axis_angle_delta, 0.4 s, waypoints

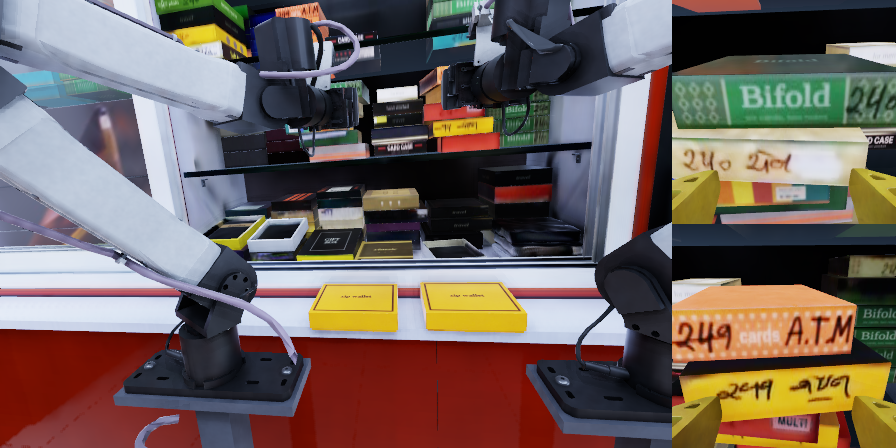R 302 -133 104, 100 0 9, 0 -100 1, 65. L 311 126 95, 100 -4 8, -4 -100 -3, 66. Camera -307 18 14, 96 17 -21, 16 -98 -8

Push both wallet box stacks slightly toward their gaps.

right position: 1.6 1.0 0.5; rotation: 0.29 -0.85 -0.45 1.9; gripper: 6.4
left position: 2.1 -0.4 1.1; rotation: -0.41 -0.62 0.67 2.7; gripper: 6.5
